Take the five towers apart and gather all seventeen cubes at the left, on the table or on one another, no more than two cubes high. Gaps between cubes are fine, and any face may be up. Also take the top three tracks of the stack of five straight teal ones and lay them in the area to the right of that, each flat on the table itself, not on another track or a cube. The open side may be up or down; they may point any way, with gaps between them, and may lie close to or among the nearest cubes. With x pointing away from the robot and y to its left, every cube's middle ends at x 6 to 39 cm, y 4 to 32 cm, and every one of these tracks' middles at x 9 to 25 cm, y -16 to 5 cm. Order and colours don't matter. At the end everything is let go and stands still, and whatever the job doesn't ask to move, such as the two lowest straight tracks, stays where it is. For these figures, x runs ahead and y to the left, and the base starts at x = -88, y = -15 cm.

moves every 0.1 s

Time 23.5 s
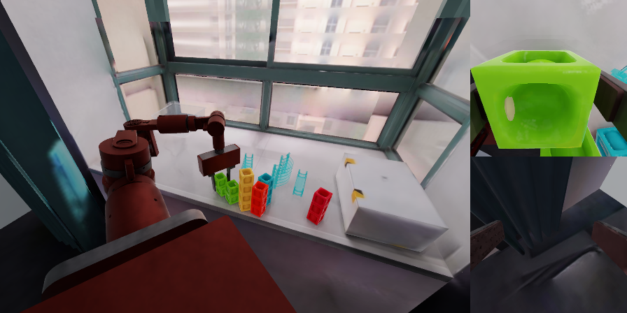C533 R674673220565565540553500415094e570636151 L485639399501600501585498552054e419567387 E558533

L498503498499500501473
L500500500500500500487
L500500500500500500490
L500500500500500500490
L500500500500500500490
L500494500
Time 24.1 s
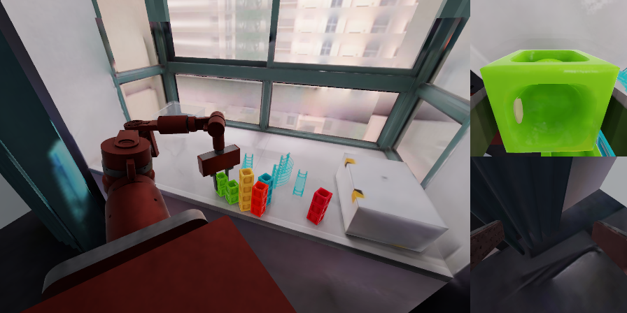C533 R674673220565565540553500415094e570636151 L485639399501600500585499552045e419567387 E558533

L500488500
L500486500
L500486500
L500491500
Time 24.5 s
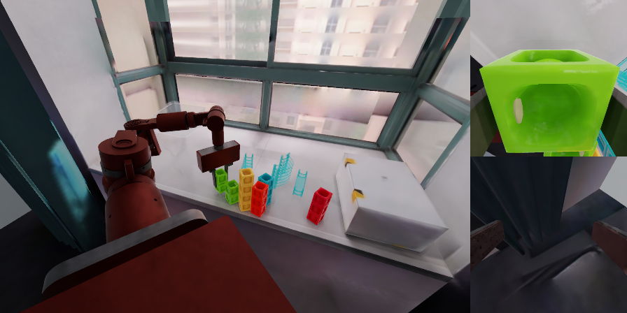C533 R674673220565565540553500415094e570636151 L485634399501600500585499552045e419567387 E558533

L501497501
L500500500
hold
hold
L494499507501498500490e496499498
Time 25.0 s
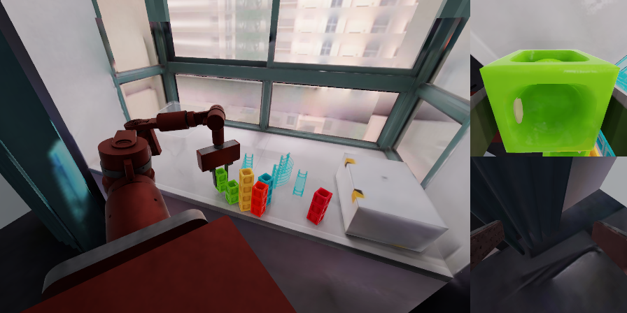C533 R674673220565565540553500415094e570636151 L484634399501600501585499553045e418566386 E558533

L475496524501492501490e483497492
L448494541502485501490e467494484
L422492549503479500490e453494473
L401493546502475500490e448497464
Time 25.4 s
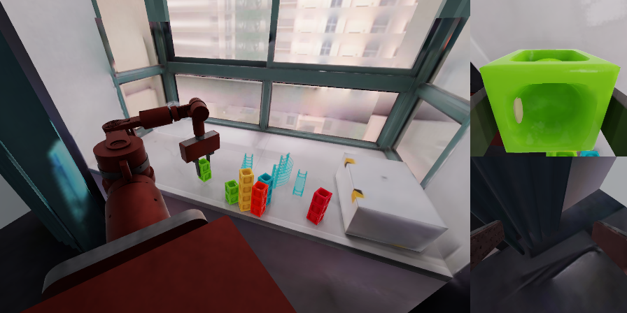C533 R674673220565565540553500415094e570636151 L459631416500600503570498571045e404565378 E558533

L388497533500474500490e449500458
L386503516499474499490e454504455
L396507499499477498490e462508456
L418509489498482498490e473508463
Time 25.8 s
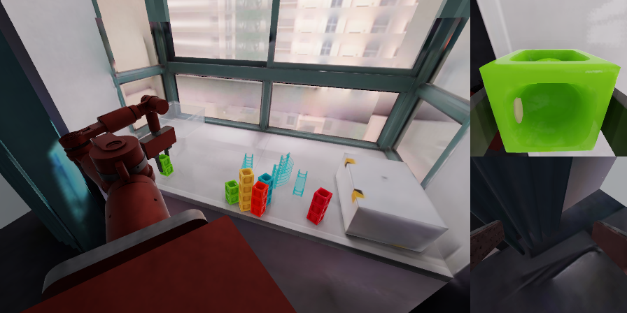C533 R674673220565565540553500415094e570636151 L414633421500600502542498591045e387566362 E558533

L451508490498489499490e485505478
L482503495499496500490e495502492
L497500499
hold
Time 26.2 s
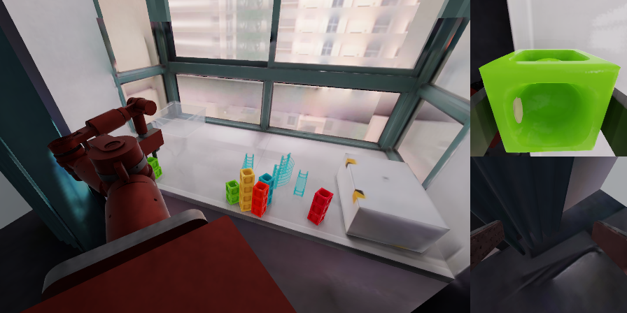C533 R674673220565565540553500415094e570636151 L406634419500600500536500593045e384567357 E558533

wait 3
L500506500
L500512500
L500511500
L500508500
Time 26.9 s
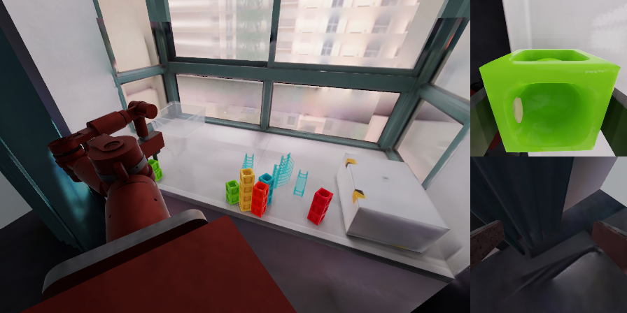C533 R674673220565565540553500415094e570636151 L406638419500600500536500593045e384567357 E558533

L500507500
L500504500500500500514
L500501500500500500512
L500500500500500500505
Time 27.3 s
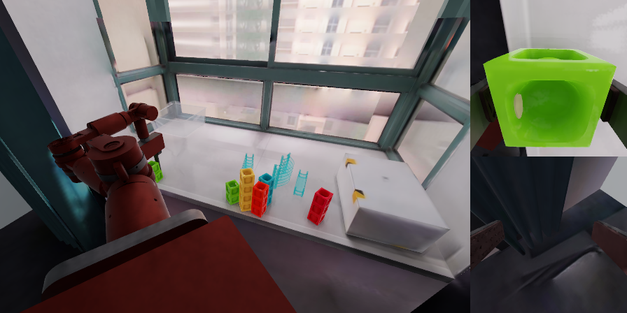C533 R674673220565565540553500415094e570636151 L406639419500600500536500593057e384568357 E558533

hold
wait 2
L500494500
L500488500
L500486500
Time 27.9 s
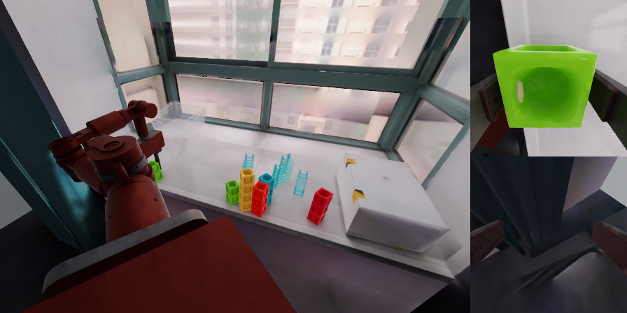C533 R674673220565565540553500415094e570636151 L406636420500600501536499593056e384568357 E558533

L500486500
L500486500
L500489500
L500489500
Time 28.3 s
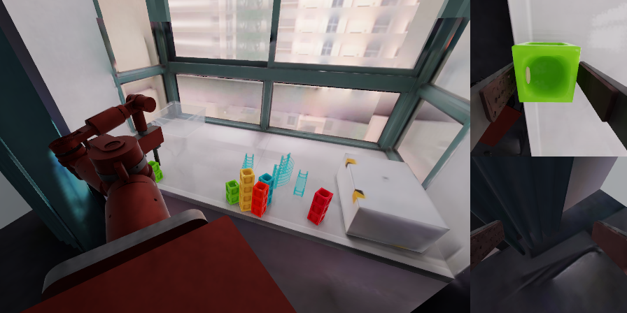C533 R674673220565565540553500415094e570636151 L406630420501600500536499593056e384567358 E558533

L500487500
L500486500
L500486500
L500486500
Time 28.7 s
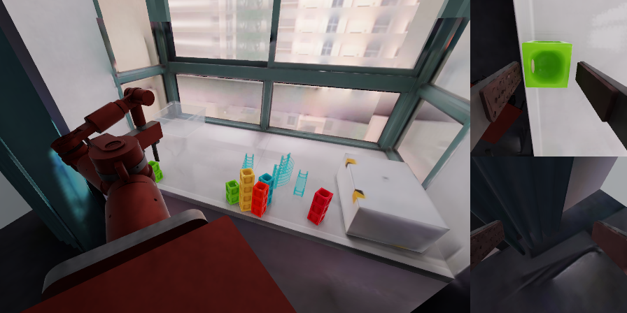C533 R674673220565565540553500415094e570636151 L407625420501600500536499593056e385567359 E558533

L500488500
L500489500500500500514
L500487500500500500514
L500492500
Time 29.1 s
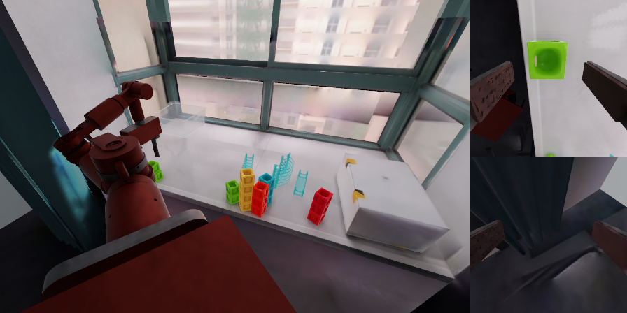C533 R674673220565565540553500415094e570636151 L407620420501600501536499593070e386566361 E558533

hold
hold
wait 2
L509500502501502500500e502500503
L533498507501506500500e510499513
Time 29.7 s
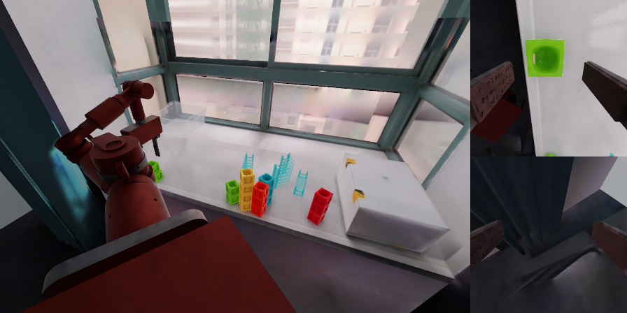C533 R674673220565565540553500415094e570636151 L409619420500600501538499593070e388566363 E558533

L564497509501512500500e521498526
L592497504501518499500e532498536
L609498493501522499500e542498540
L616500477501524500500e550498542
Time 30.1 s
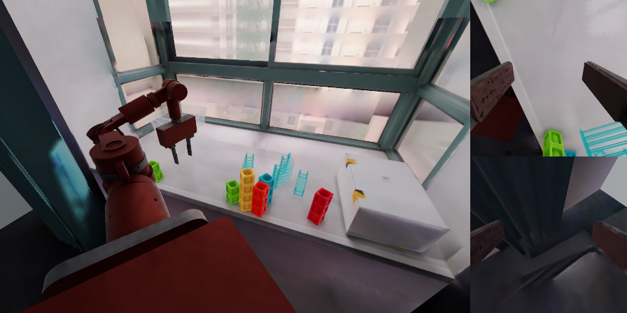C533 R674673220565565540553500415094e570636151 L449618419501600502561498579070e402565377 E558533

L612501460500525500500e556498538
L600500449500525500500e557498533
L582505441499524501500e557500526
L561506442498520501500e550501519
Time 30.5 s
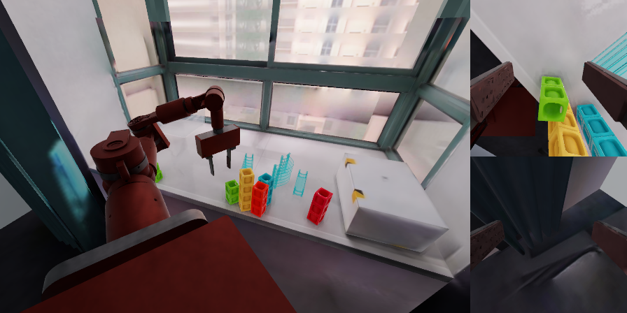C533 R674673220565565540553500415094e570636151 L488619398502600501584498554070e424565389 E558533

L541504453499515501500e538500512
L523503471500509500500e523500506
L508501489500504500500e509501502
L501500498
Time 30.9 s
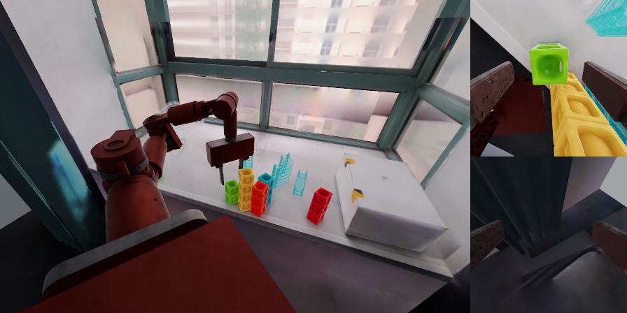C533 R674673220565565540553500415094e570636151 L496620387501600500590499544070e433565392 E558533

hold
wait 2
L500506500
L500512500500498500500
L500514500
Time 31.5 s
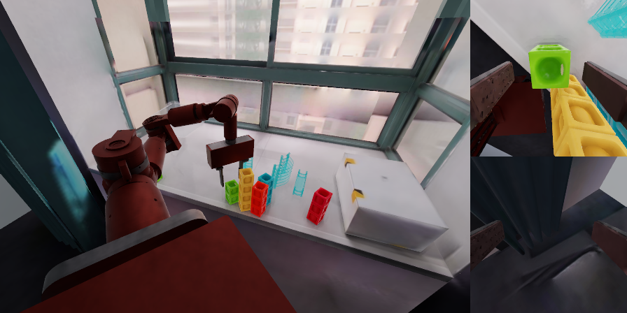C533 R674673220565565540553500415094e570636151 L496623387501600500589499545070e433565392 E558533

L500515500500498500500
L500511500
L499511500
L500513500
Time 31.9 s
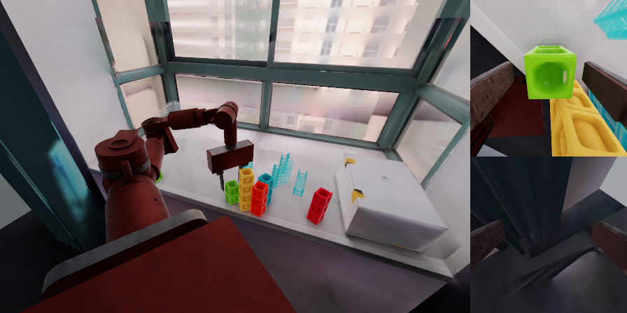C533 R674673220565565540553500415094e570636151 L496628387501600500588499547070e431567391 E558533

L500515500e499510498
L499515500e499511498
L499512499
L500510500
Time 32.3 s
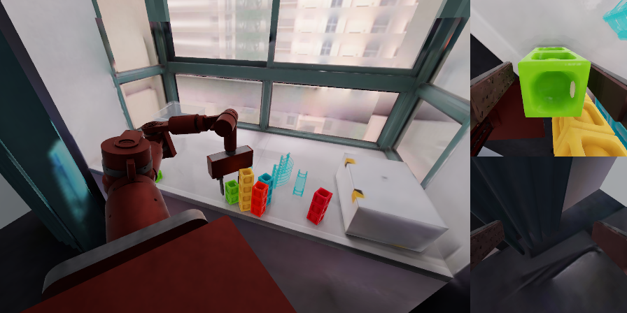C533 R674673220565565540553500415094e570636151 L496633387501600500588499547070e431570391 E558533

L500511500
L499511500
L499509500
L500508500
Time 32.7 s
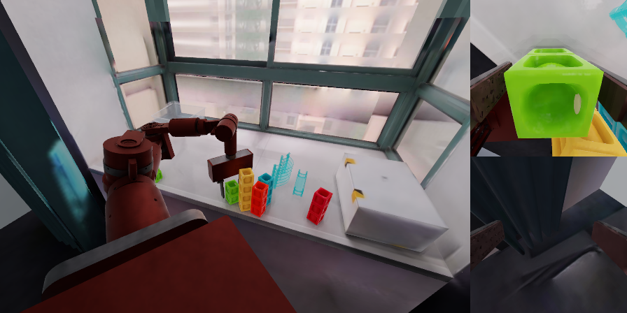C533 R674673220565565540553500415094e570636151 L496637387501600500588499547070e430571390 E558533

L500507500500500500489
L500507500500500500489
L500504500500500500470e501507499
L500501500500500500473e501507499
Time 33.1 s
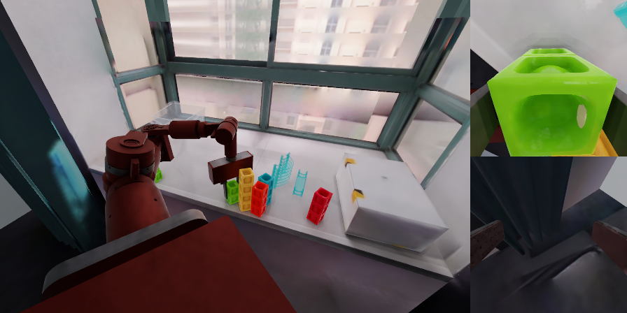C533 R674673220565565540553500415094e570636151 L497639387502600500588498547046e430572390 E558533

L499501499499500501488
L500500500500500500491
L500500500500500500491
L500500500500500500491
L500494500
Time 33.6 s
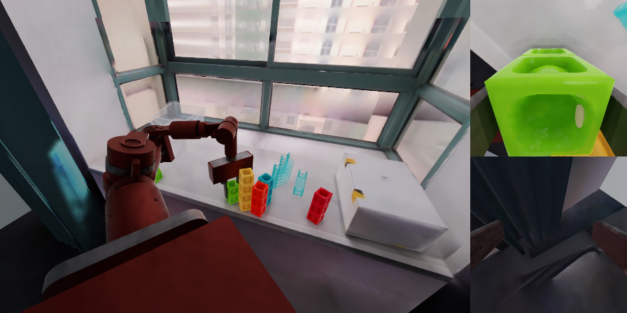C533 R674673220565565540553500415094e570636151 L496639387501600500588499547044e430573390 E558533

L500488500
L500486500
L500486500
L500491500
